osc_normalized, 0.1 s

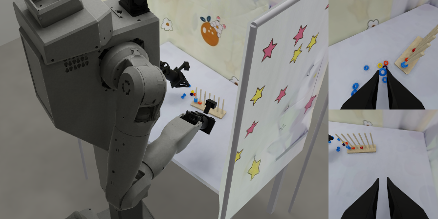R 437 -15 148, 69 26 -67, 35 -94 -1, 19. L 552 333 74, 71 -27 -65, -39 -92 -3, 17. Base. Camera -470 -1095 1563, 38 62 -69, 85 -53 0

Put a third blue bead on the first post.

[0.000, 0.000, 0.000, 0.000, 0.000, 0.000, 0.55, -0.025, -0.027, 0.032, -0.007, -0.003, 0.108, 0.66, 0.000, 0.000, 0.000]
